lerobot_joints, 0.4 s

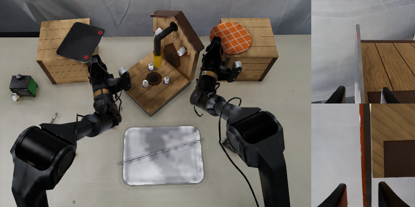R joints 24 133 -78 50 -58 62, 573 -194 161, 96 -28 0, 1 1 -100, 27. L joints -28 117 -56 -50 -60 114, 501 199 160, 96 26 -11, -11 -3 -99, 28. Camera 4 6 852, 45 0 -89, 0 -100 -1
{"right_j1.pos": 24.4, "right_j2.pos": 133.4, "right_j3.pos": -78.1, "right_j4.pos": 50.1, "right_j5.pos": -58.3, "right_j6.pos": 62.3, "right_grip.pos": 27, "left_j1.pos": -27.6, "left_j2.pos": 117.3, "left_j3.pos": -56.4, "left_j4.pos": -50.5, "left_j5.pos": -59.9, "left_j6.pos": 114.1, "left_grip.pos": 29}

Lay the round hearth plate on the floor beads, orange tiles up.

{"right_j1.pos": 23.5, "right_j2.pos": 134.1, "right_j3.pos": -79.6, "right_j4.pos": 49.7, "right_j5.pos": -56.6, "right_j6.pos": 61.9, "right_grip.pos": 29, "left_j1.pos": -27.0, "left_j2.pos": 120.2, "left_j3.pos": -60.8, "left_j4.pos": -51.3, "left_j5.pos": -60.1, "left_j6.pos": 115.5, "left_grip.pos": 30}
